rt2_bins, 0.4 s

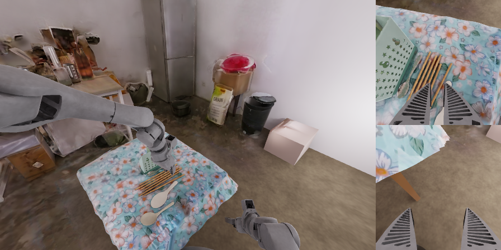R 438 -235 -124, 51 -1 -86, -2 -100 0, 119. L 566 124 98, 29 -9 -95, -48 -87 -6, 31. Base. Camera 40 27 721, 84 0 -54, 0 -100 0

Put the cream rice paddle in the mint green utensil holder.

0 128 128 128 128 128 128 2 121 126 120 133 143 124 189 128 128 128
